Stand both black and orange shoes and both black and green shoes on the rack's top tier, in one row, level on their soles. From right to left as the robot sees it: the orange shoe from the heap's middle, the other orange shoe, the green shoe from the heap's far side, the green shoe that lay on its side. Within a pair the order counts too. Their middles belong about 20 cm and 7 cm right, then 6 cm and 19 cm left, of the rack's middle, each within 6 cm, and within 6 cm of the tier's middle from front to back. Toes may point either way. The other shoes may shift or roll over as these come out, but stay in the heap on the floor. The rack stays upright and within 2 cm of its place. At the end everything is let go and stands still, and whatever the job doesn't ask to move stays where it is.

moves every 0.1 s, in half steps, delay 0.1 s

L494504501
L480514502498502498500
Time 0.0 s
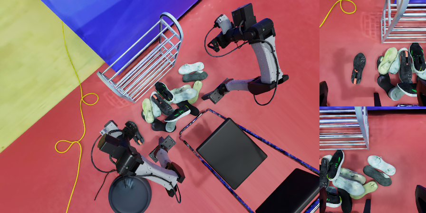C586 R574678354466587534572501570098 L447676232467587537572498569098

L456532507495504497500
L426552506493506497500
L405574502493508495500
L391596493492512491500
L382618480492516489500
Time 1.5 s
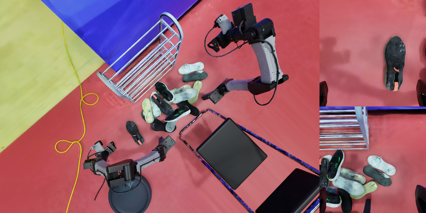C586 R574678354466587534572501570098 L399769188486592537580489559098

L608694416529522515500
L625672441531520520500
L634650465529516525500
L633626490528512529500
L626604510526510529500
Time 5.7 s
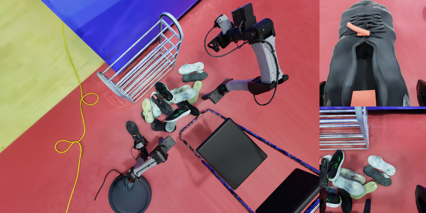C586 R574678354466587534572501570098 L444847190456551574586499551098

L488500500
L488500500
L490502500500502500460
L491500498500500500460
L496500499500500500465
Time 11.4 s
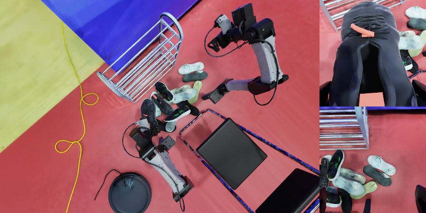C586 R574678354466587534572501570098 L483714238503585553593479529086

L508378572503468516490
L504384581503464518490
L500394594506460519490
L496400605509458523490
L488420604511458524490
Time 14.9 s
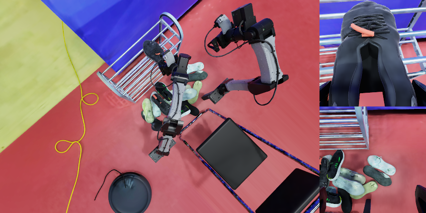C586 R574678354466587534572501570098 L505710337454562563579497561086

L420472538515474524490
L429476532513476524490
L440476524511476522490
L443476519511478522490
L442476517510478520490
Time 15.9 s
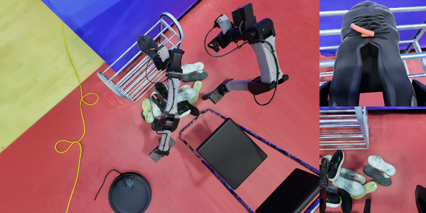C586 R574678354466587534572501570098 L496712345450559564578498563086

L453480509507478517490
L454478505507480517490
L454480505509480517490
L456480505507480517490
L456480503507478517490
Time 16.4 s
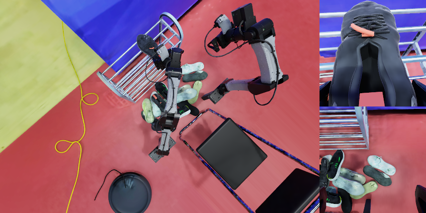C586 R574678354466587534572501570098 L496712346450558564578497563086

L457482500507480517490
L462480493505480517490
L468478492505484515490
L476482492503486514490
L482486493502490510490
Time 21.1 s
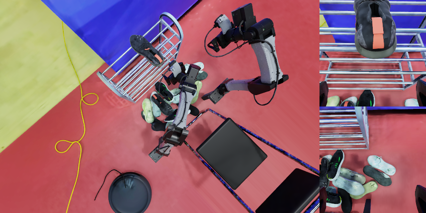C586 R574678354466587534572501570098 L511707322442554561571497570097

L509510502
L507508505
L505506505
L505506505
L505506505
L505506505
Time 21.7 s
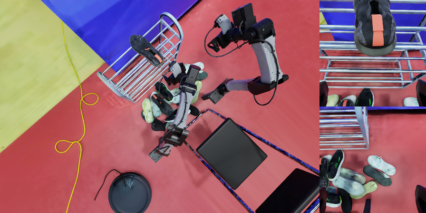C586 R574678354466587534572501570098 L511708321442554561571497570097

L503506504
L503506504
L500506502
L500506502
L500504502
L500504500
L500504500
L500504500
L500504500
L500504500
L500504500
L500504500
L500514502
L504544507497502494500
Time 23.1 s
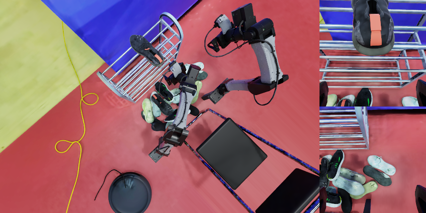C586 R574678354466588534572501570098 L512708322444554562572495570097

L508592511492504489500
L510648508484506483500
L509702502479508478500
L508738488474508472500
L500754467471508467500
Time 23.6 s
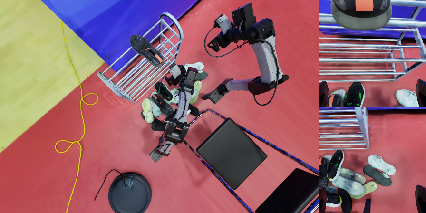C586 R574678354466588534572501570098 L516728324452560564574489566097

L493754446470506463500
L489748425470504459500
L493736403469504457500
L494714387469502457500
L494686379471500459500
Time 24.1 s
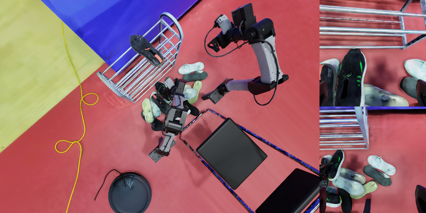C586 R574678354466588534572501570098 L516775311471578555573481565097

L497654380474500462500
L497624391477498466500
L496594407480498473500
L495562436486498480500
L495536462489498488500
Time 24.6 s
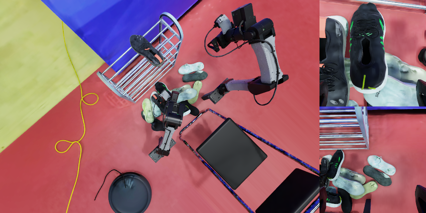C586 R574678354466588534572501570098 L517800291488589545569475568097

L492520481493498493500
L490514490495496495500
L488514490495496497500
L486514491495496497500
L486514491
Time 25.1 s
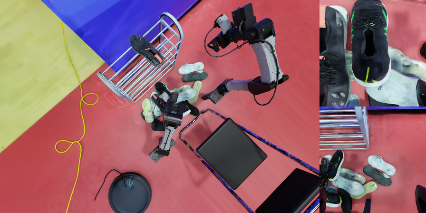C586 R574678354466588534572501570098 L518802288491590543568474568097

L488512490
L495508493
L499504494
L499504496
L497502496
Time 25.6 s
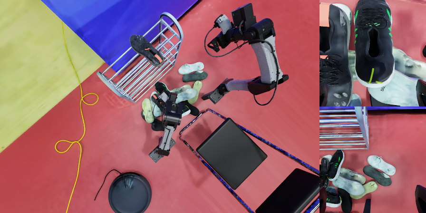C586 R574678354466588534572501570098 L516803288492590542567474569097

hold
hold
hold
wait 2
L500518510
L498536523
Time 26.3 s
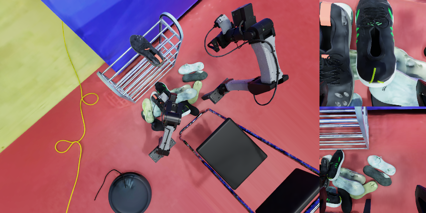C586 R574678354466588534572501570098 L516804287492591541567475570097

L499558539
L500564553
L502552553
L502550551
L500550551506502499500
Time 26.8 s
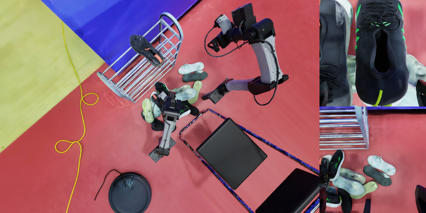C586 R574678354466588534572501570098 L515817291491592539566476571097

L499550547
L499546539
L500532533
L502524530
L501516526
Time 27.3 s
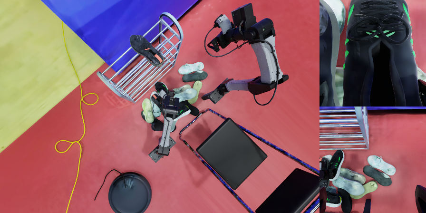C586 R574678354466588534572501570098 L514828297491591540565475572097

L503512524
L502506518
L503502514
L502498512
L502498512
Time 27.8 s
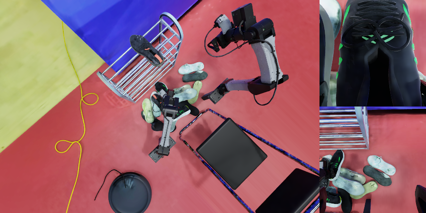C586 R574678354466588534572501570098 L514830299492591541565474571097

L502498512
L502498512
L502500512502504502460
L502500508500502502460
L501500504500502502466
L500500502500500500466
L500500502500500500466
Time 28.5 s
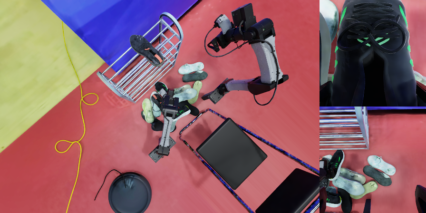C586 R574678354466588534572501570098 L514830300492591541566475570085

L495494505497502496490
L491488508493504493490
L485480509489506488490
L482470510486504482490
L499440496490502482490
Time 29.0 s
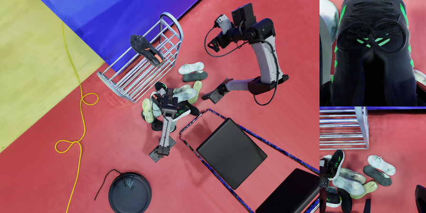C586 R574678354466588534572501570098 L513830300495593537569477569085

L520412480495500483490
L539394472503498493490
L548384476511494502490
L545398489513492506490
L538406509518492507490
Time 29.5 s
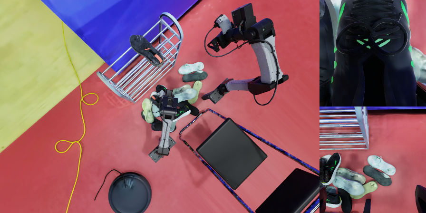C586 R574678354466588534572501570098 L516819290501596529569479570085

L520422529520490506490
L507434537519490504490
L505444538517492503490
L507448533517494503490
L507448533516494501490
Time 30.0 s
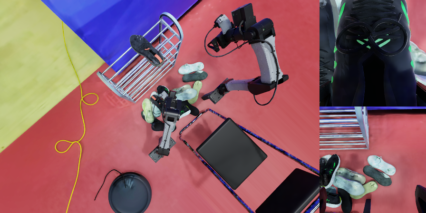C586 R574678354466588534572501570098 L519815288498595530568479571085

L507448533515496501490
L509452535515496501490
L508462529512498500490
L505480515506500501490
hold
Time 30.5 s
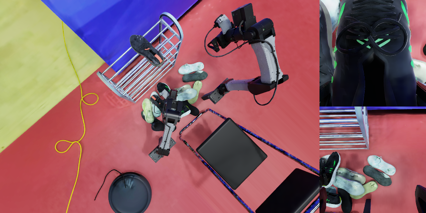C586 R574678354466588534572501570098 L520809293497593537566474570085

L498504492
L499506494
L499504496
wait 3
L507482495
L512460489496500503490
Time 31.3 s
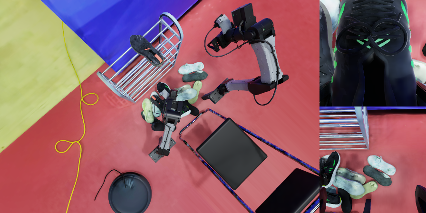C586 R574678354466588534572501570098 L520808293496593537566475570085

L523420483497500507490
L531386490504500507490
L533364493510498508490
L529360490510496510490
L518364480509494513490
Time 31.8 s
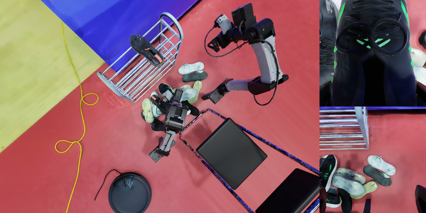C586 R574678354466588534572501570098 L525791287493594533570481569085

L513370475509494515490
L506368476509494515490
L502368479511494514490
L495364485515494513490
L489364488517494515490
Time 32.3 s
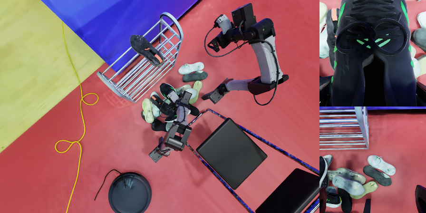C586 R574678354466588534572501570098 L529763280485593534572487568085

L486362493517494515490
L485358499519494515490
L483350509523496514490
L480344512525496513490
L470344514525496515490
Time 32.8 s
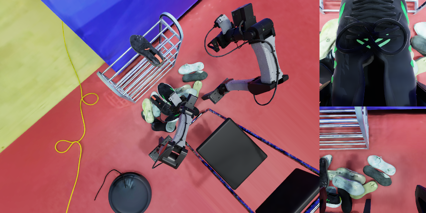C586 R574678354466588534572501570098 L526737273476589537573491568085

L464346515525496515490
L450354524522496516490
L437358531520494518490
L418372549516492519490
L397386559514490520490
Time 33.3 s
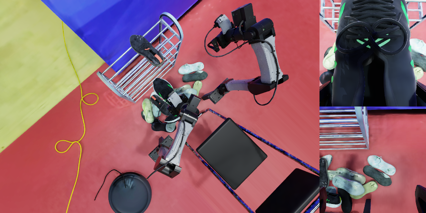C586 R574678354466588534572501570098 L519709274469584545573490568085

L399414565510492518490
L406444563503496518490
L417468563497498517490
L442488548493500514490
L445492554494500511490
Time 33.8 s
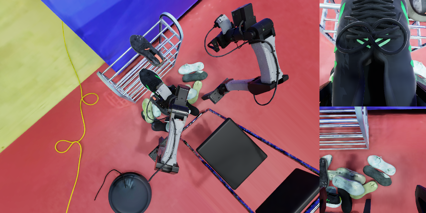C586 R574678354466588534572501570098 L501695284461579548569491572085

L441492561496500509490
L426492572498498509490
L444496556497500507490
L449500561497502505490
L446502570
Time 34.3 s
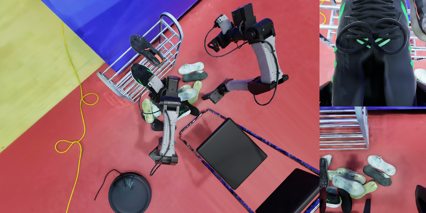C586 R574678354466588534572501570098 L491694292457578545568496573085

L434506580499502504490
L447510561
L453514562499504504490
L453514572499504504490
L442516587
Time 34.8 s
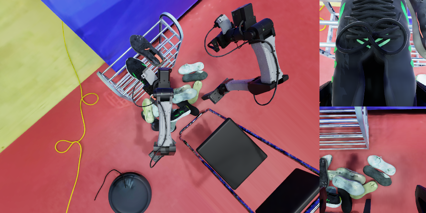C586 R574678354466588534572501570098 L482695302456578544569498573085

L450518567
L452524565500504502490
L451522571502506502490
L443522583502506502490
L453524562
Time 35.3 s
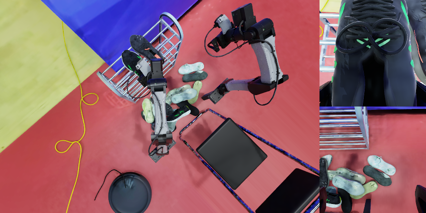C586 R574678354466588534572501570098 L474698315456578545570498572085

L456528554
L458526547
L457522549
L457524541
L462524534
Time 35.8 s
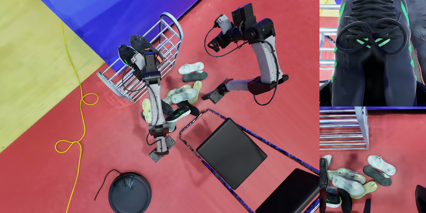C586 R574678354466588534572501570098 L468702324456578545571499571085

L469520529
L471518526
L470516524
L470516524
L470520522
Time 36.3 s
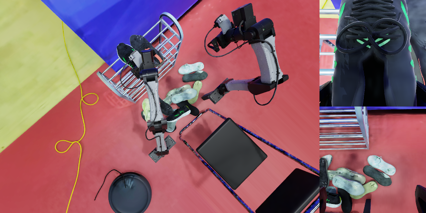C586 R574678354466588534572501570098 L465704327456578545571499570085

L470520524
L473518520
L477516517
L480514512
L480512512
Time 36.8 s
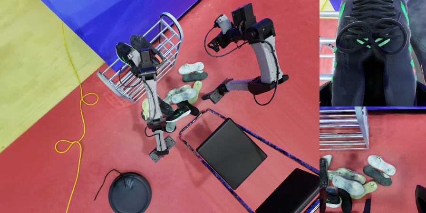C586 R574678354466588534572501570098 L463705329456578545571499570085

L480512510
L480512510
L483512509
L489508508
L497502507
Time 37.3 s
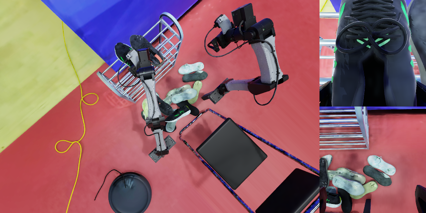C586 R574678354466588534572501570098 L461707330456578544571500571085

L503496504
L502494502
L502496500
hold
hold
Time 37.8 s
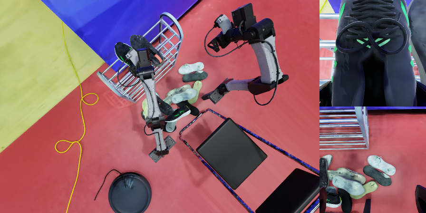C586 R574678354466588534572501570098 L460707331456578545571499570085

hold
hold
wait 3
L502496498
L502494498
L502492500
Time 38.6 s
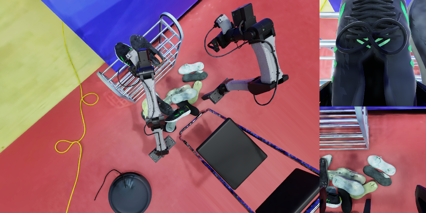C586 R574678354466588534572501570098 L460708331456578545571499571085

L502492500
L502492500
L502492500
L502498498502502502490
L504504497503500504490
L507510493
L506510489501500506490
L506508489504498507490
L508508488502498508490
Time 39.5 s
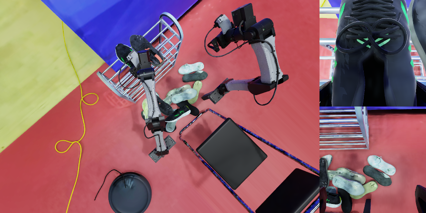C586 R574678354466588534572501570098 L460712330456577546571499570085

L508506490
L509504492
L507504493
L505502495
L505502495498500500514
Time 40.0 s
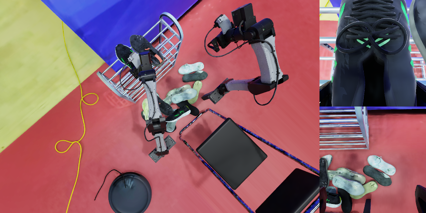C586 R574678354466588534572501570098 L461713330454576546571500571085

L505502495498500500514
L505502495500500500512
L506512497
L506524499
L504526501494500499500
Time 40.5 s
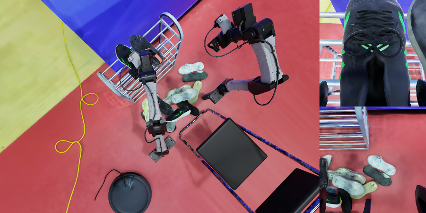C586 R574678354466588534572501570098 L461710329452574548570500571097

R486514493 L511508494
R473530485 L516496487
R460550475499500496500 L521482482
R459556467 L522466477
R464552470499506496500 L520456476
